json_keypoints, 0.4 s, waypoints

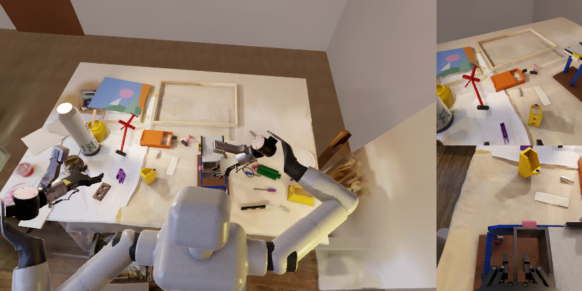R 359 -17 161, -7 70 -71, 99 10 0, 20. L 261 441 267, 76 -29 -58, -37 -93 -3, 71. Camera -195 -36 1152, 57 1 -82, 6 -100 3
{"right": {"points": [367.9, -101.1, 245.8, 339.2, -18.6, 161.0, 379.3, -14.6, 160.9]}, "left": {"points": [169.1, 475.3, 336.6, 243.8, 398.5, 266.0, 277.6, 482.5, 268.6]}}

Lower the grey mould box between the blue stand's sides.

{"right": {"points": [368.7, -104.9, 248.0, 337.8, -22.4, 163.6, 381.9, -17.6, 163.8]}}
